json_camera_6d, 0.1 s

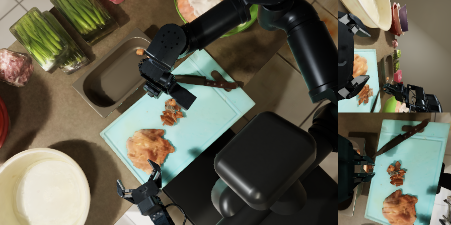R -36 -79 935, -2 13 99, -60 79 -12, 23. L -120 173 857, -53 -76 37, 84 -54 10, 107. Camera 1012, 0 -16 -99
{"right": {"position": [-0.036, -0.079, 0.935], "rotation": [0.798, 0.599, -0.061, -0.602, 0.790, -0.116], "gripper": 0.023}, "left": {"position": [-0.120, 0.173, 0.857], "rotation": [-0.122, -0.358, -0.926, 0.836, -0.539, 0.098], "gripper": 0.107}}

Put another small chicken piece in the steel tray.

{"right": {"position": [-0.042, -0.084, 0.934], "rotation": [0.777, 0.627, -0.059, -0.629, 0.769, -0.115], "gripper": 0.018}, "left": {"position": [-0.120, 0.173, 0.857], "rotation": [-0.122, -0.358, -0.926, 0.836, -0.539, 0.098], "gripper": 0.107}}
